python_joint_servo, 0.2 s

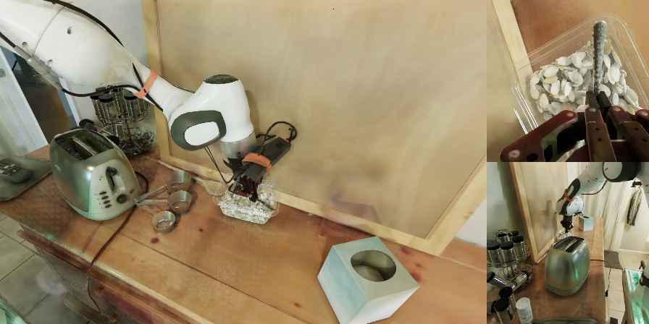R joints 2 28 -38 -110 16 146 -117, 562 -394 72, 15 -25 -96, -95 23 -21, 6. Camera 95 -571 544, 74 34 -58, 46 -89 6
arm.servo_j([0.035, 0.483, -0.658, -1.927, 0.283, 2.553, -2.050])
arm.gripper.move(0.006)

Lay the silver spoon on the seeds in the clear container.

arm.servo_j([0.036, 0.485, -0.659, -1.923, 0.282, 2.547, -2.047])
arm.gripper.move(0.000)
